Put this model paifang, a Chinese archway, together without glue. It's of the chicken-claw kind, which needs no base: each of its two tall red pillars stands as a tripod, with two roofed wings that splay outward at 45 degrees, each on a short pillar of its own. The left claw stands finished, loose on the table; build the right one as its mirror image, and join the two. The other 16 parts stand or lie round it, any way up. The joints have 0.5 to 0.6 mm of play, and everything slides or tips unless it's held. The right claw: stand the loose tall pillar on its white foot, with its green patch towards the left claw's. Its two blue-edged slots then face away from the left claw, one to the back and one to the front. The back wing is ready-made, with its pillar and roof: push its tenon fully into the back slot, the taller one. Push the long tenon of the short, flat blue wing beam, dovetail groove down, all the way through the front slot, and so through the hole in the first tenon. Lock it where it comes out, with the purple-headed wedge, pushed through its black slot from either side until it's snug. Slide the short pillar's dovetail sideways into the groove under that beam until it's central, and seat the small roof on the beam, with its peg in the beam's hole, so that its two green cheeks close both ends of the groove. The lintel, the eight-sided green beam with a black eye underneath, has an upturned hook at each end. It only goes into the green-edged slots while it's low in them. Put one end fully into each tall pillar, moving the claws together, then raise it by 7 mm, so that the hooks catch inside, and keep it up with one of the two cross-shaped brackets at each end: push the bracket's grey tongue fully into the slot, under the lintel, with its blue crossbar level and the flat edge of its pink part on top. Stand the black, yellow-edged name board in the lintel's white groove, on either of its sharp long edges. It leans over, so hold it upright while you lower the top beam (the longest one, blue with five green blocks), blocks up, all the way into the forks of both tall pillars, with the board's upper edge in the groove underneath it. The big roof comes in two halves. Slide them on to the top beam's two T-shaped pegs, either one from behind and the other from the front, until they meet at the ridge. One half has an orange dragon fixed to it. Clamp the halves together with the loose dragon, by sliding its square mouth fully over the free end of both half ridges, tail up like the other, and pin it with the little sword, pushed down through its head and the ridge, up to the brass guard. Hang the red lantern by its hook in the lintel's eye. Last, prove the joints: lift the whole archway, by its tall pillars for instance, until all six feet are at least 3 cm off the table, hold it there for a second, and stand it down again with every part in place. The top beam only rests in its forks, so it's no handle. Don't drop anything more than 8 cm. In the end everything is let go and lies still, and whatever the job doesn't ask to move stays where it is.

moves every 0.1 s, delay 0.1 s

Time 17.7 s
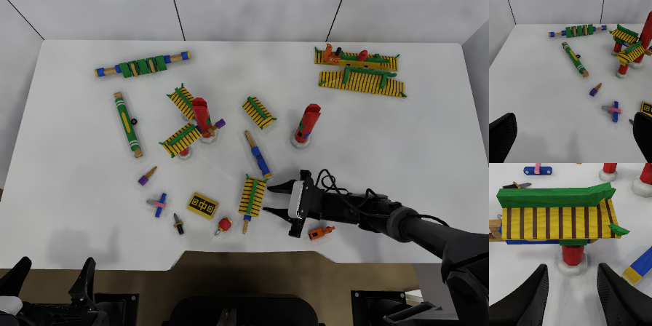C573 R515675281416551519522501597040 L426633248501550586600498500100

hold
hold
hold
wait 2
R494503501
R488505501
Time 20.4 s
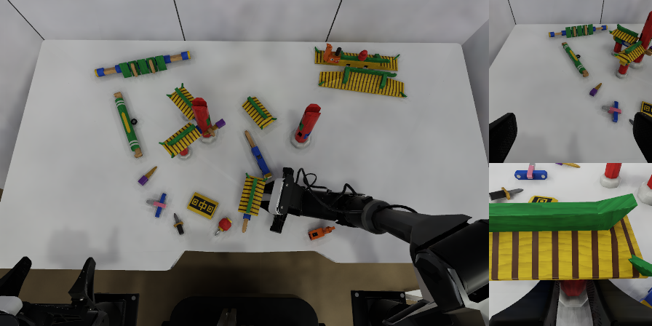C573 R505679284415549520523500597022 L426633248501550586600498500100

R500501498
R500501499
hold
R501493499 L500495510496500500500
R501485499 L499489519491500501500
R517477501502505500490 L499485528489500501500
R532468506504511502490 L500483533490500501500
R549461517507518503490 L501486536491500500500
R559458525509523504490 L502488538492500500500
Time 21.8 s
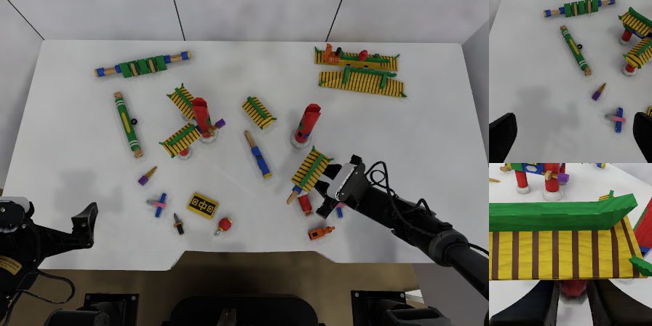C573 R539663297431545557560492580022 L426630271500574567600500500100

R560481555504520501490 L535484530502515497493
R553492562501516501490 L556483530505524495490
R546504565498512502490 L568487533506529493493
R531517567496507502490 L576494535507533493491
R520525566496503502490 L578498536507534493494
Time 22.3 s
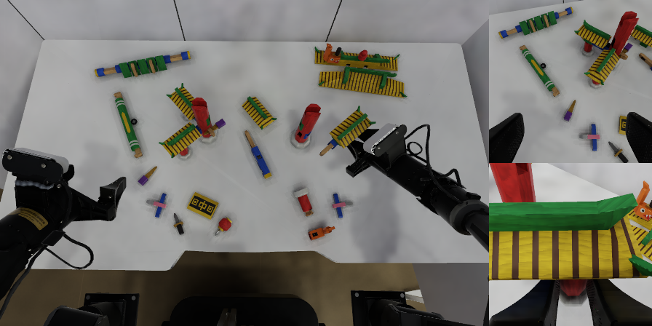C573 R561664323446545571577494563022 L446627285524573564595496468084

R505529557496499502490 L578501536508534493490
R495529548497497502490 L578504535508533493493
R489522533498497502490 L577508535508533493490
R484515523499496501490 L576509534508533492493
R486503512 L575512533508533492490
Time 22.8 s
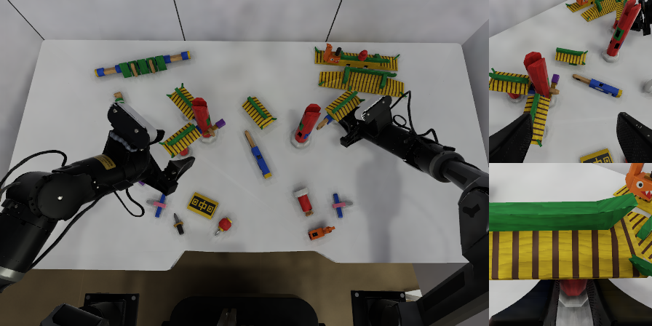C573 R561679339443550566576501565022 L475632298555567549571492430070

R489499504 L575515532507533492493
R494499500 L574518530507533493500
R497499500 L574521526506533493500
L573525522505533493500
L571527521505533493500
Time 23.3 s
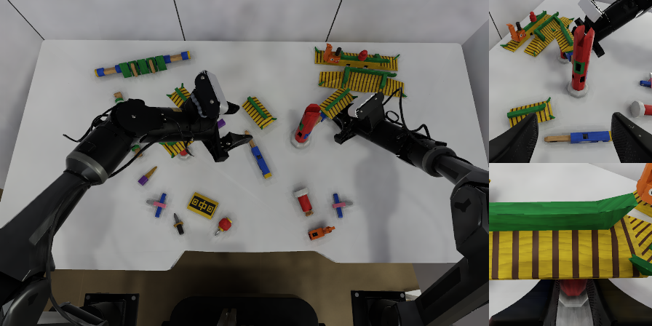C573 R558679341441549565574501567022 L507643315579557521529496404062

L561526517504529494500
L551525512503525495500
L536520506501518496500
L526517503501513496500
L514509499500508498500
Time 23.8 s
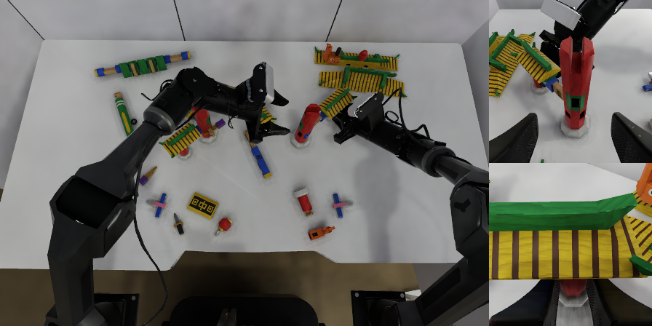C573 R558679341441549565575501567022 L526655323585553499500499400062

L508502496500505498500
L505497495500503498500
L504495495500503498500
L504495495
L504495495
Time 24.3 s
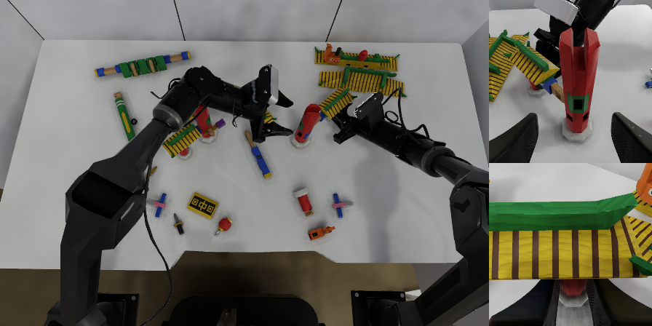C573 R557679341442549565575501566022 L528657323585552496496500400062

L503497496
L502498497
hold
hold
hold
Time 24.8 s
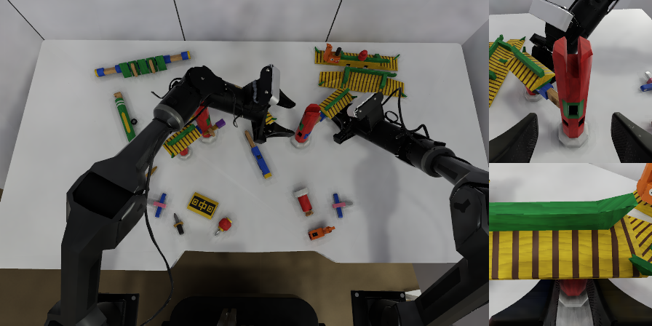C573 R557679341442549565575501566022 L529656322586551494494499400062

hold
R500500502 L506502501500499500500
R500499503 L513504502
R500499503 L517506502
R500499503 L517508502
R500499503 L515509503500497501500
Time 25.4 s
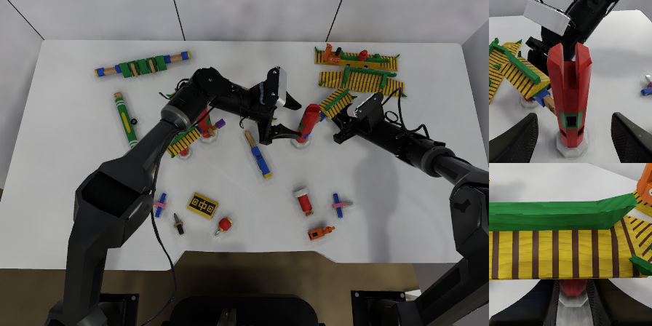C573 R557679341442549565575501566022 L533658321586550492492499400062

R500499503 L514509504500497501500
R500499502 L512508505500496501500
R500499502 L510507505501497501500
L506505505501497501500
L502503506501497501500
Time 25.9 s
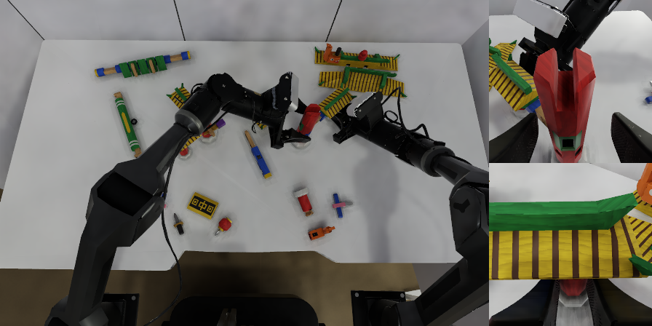C573 R557679341442549565575501566022 L539661320586550492492498400062

L500502506501497501500
L499501506
L499501506501498501460
L499501504501498501460
L499501503501499500460
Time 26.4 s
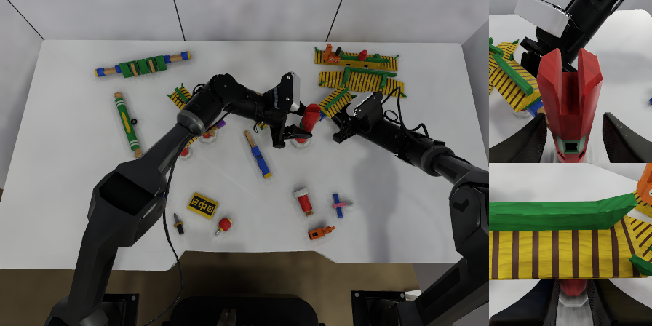C573 R557679341442549565575500566022 L539661321586550494494498400039

L499501501500499500470
L499501501500500500470
L499501501500500500470
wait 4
R499499500501499500490
R498499499
R497499498
R497500498
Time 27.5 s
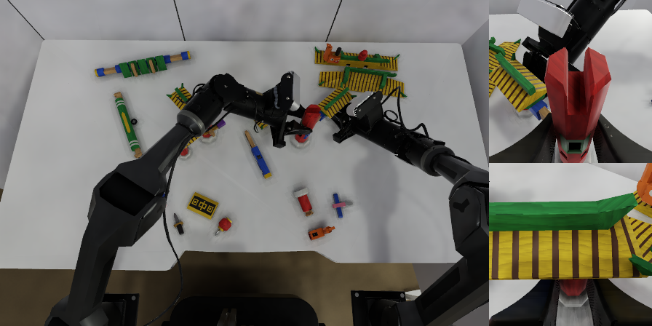C573 R557679341442549565575500567022 L539661322586550495495499400030

R496500497
R495500496
R494500495
R494500494
R494500492
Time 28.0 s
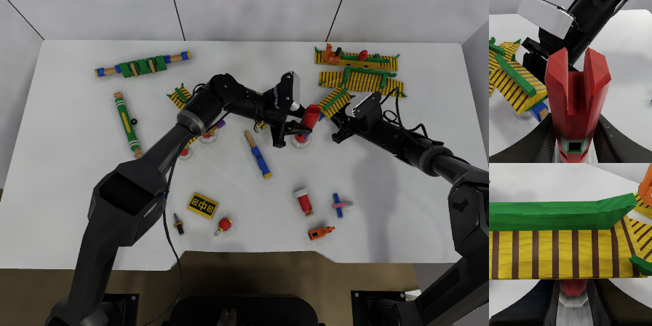C573 R556679341442549565575500567022 L539661322586550495494499400030

R493500491
R492500490
R491501490
R492501491
R491500490
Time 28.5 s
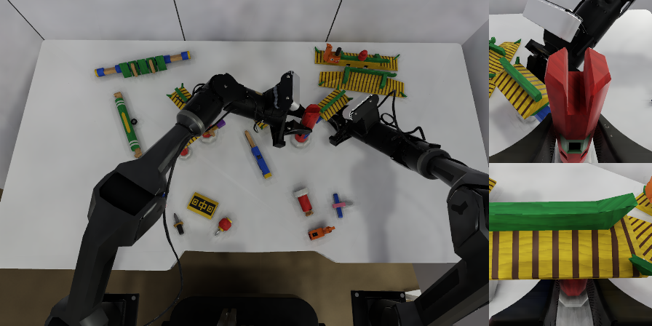C573 R555679340442548566575500566022 L539661322586550495495499400030

R490500489
R489501489
R490501490
R492500491
R492500491
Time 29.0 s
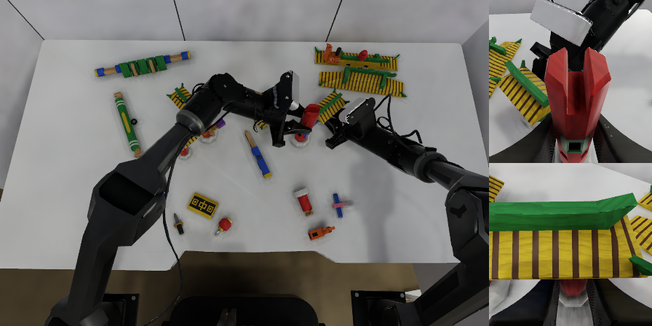C573 R552679337442548565575501566022 L539661322586550495495499400030

R492501491
R494501492
R495500493
R496500494
R497501494
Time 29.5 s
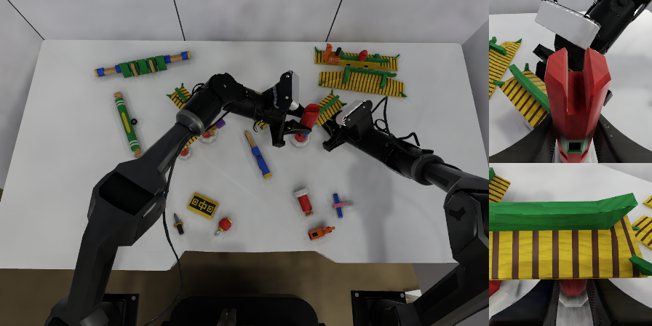C573 R551679336441548565575501567022 L539661322586550495495499400030

R497500495
R497500495
R499501496
R499501497
R499500498
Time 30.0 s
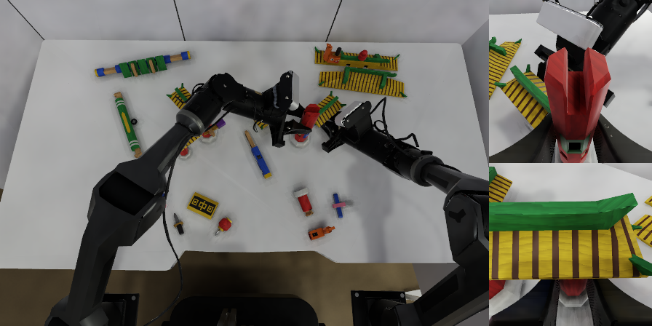C573 R550679335442549565575501566022 L539661322586550495494499400030

R499500498
R499500498
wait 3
R499500500501499500515
R499500500501499500515
R499500500501499500511
R501498503
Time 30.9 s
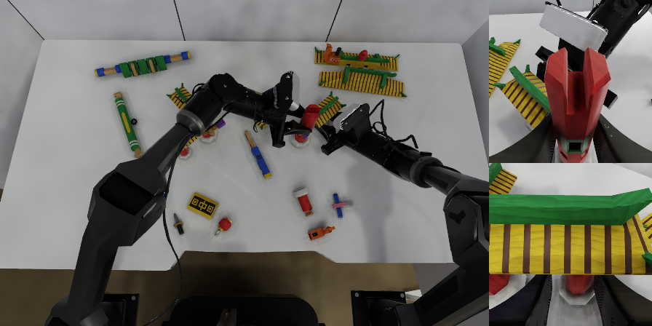C573 R550680334441550564573499568035 L539661322586550494494499400030

R502497504
R502498504
R509493497500502502500
R516488490499503502500
R520485483
R521485480
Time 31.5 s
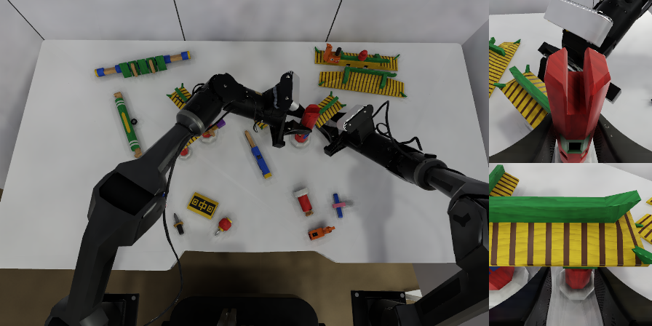C573 R553677332442548565574500567035 L539661322586550494494499400030

R510485468499502500500
R499485457499503500500
R483486444499507500506
R473487439500510500506
R469492447499511499506
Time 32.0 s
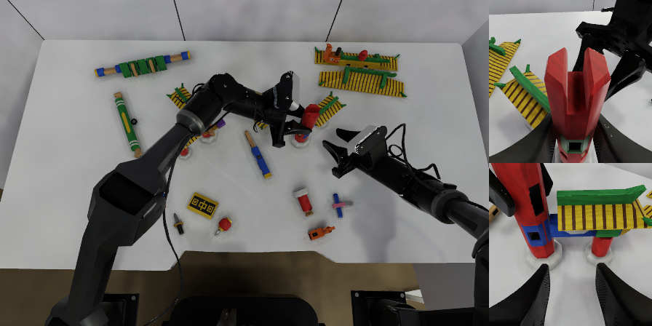C573 R549670312444548567577501564041 L539661322586550494494499400030

R472496458499511499500
R477500470499511499505
R479503476498510499500
R479505482498509499505
R479506484498508499500
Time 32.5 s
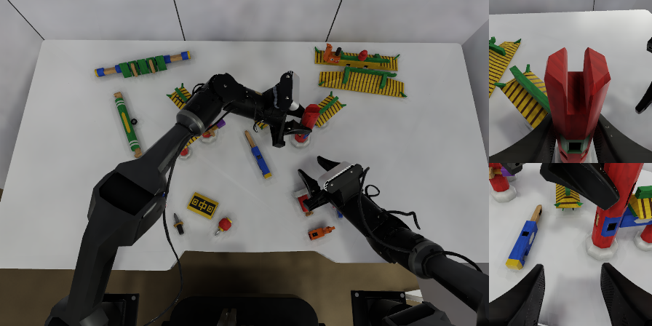C573 R536668298452548573584500555048 L539661322586550494494499400030

R476508487498508499500
R473510488498508499500
R468513493498509499500
R465514499498509499500
R469514506499508500500
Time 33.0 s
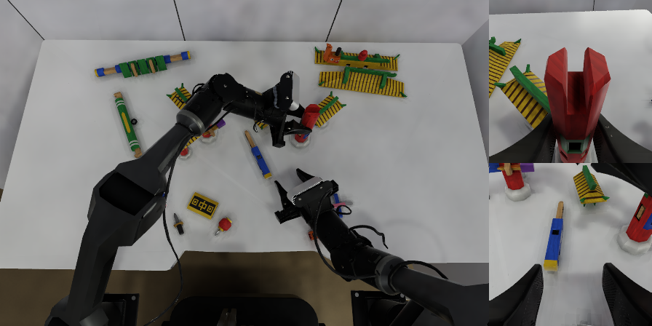C573 R525671293459549576588500548050 L539661322586550494494499400030

R474514510499506500500
R486510509499504500500
R494506505
R498504502
R499503501
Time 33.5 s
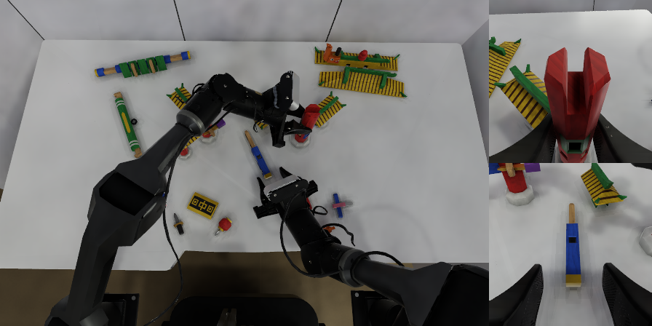C573 R517674296463550579591500542050 L539661322586550495494499400030

R499503501
R499503500
R499502500
hold
hold
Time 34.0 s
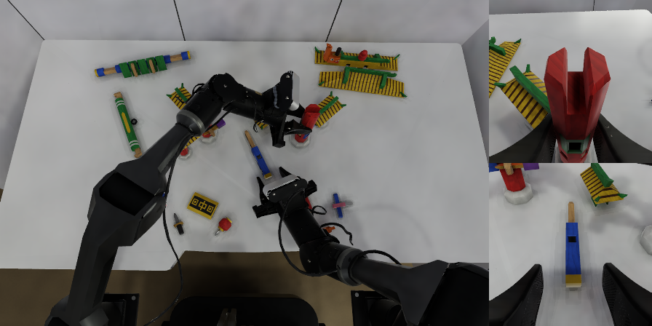C573 R517675296464550579591500542050 L539661322586550495495499400030

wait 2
R498505507
R496510515
R493512520
R492512522
R491511522
R490511521
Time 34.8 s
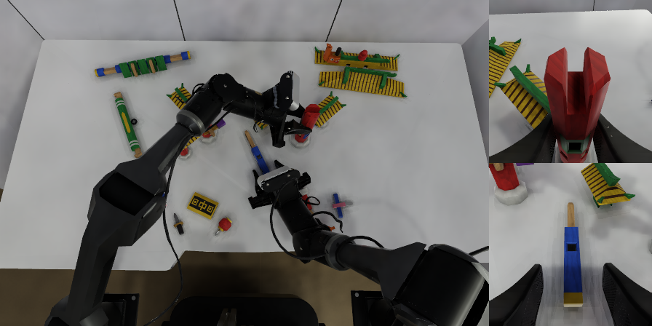C573 R514680303465551579591499542050 L539661322586550495495499400030

R492508516
R494506512
R497503507
R499502504
hold
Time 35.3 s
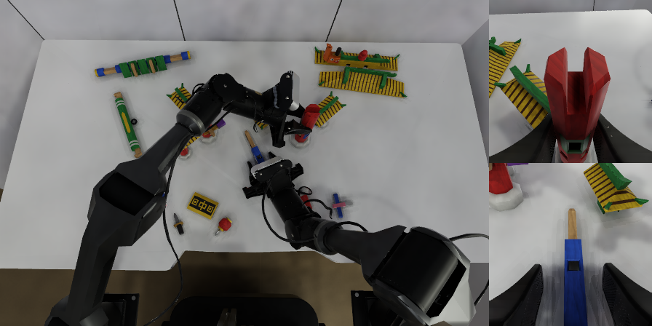C573 R512683308464550579591499542050 L539661322586550495495499400030

hold
R500500500500500501460
R500500500500500501460
R500500500500500501465
R500500501500500501484
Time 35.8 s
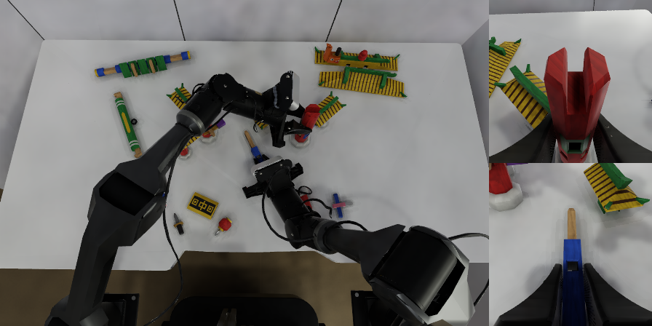C573 R511683308464550578591500542016 L539661322586550495495499400030

R500500500500500500485
R501500500500500500485
R501500500500500500485
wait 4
R500492500
R501484500
R511479485500498500490
R521476472501496500490
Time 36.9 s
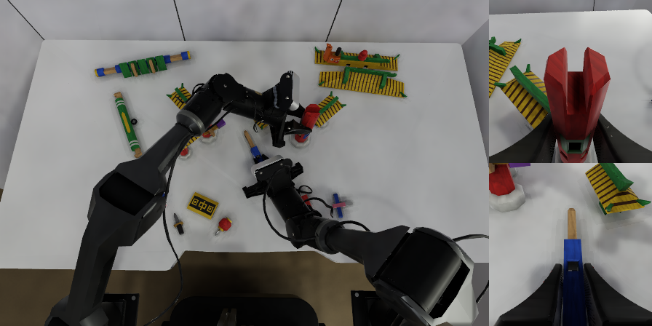C573 R512680307463551578590500543016 L539661322586550495495499400030

R535475458502493500490
R542474450503490500490
R548471450506490503490
R551470452509490505490
R552470460512494506490
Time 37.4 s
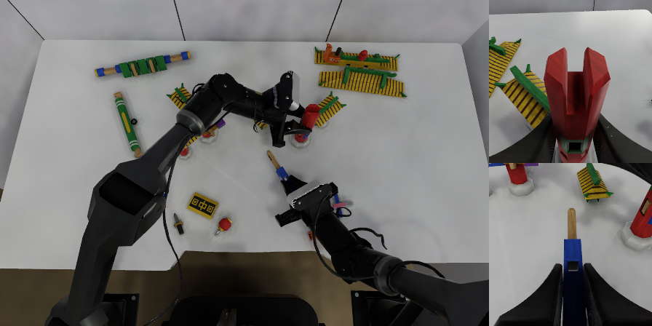C573 R529671290455548575586499552016 L539661322586550495495499400030

R551469467514497506490
R545467485515502504490
R538466499516504502490
R533485504508504498490
R532505502499504495490
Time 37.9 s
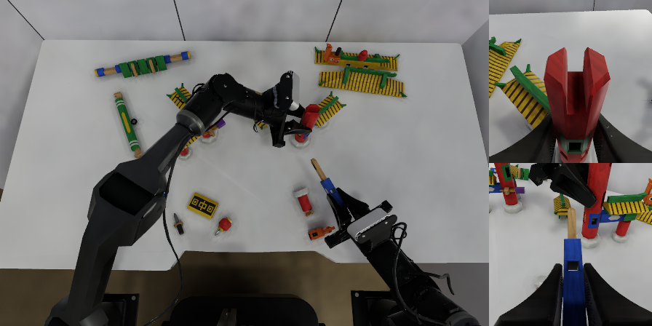C573 R550659283454532583587495550016 L539661322586550495495499400030

R524518513490497495490
R517522526486491495490
R504519538487486497490
R496518542489483498490
R492515537492486500490
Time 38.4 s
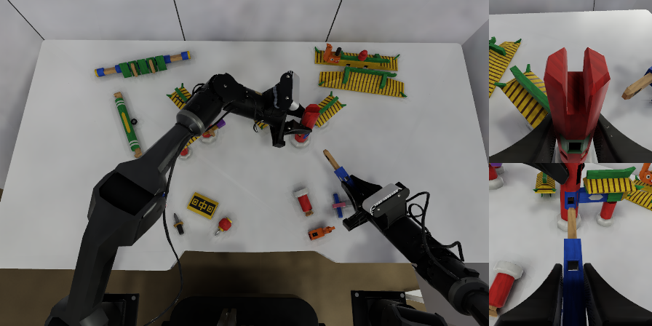C573 R558666292451546574582496557016 L539661322586550495495499400030

R491511531495489500490
R490505520498493501490
R490501513500497501490
R492499507
R496499505
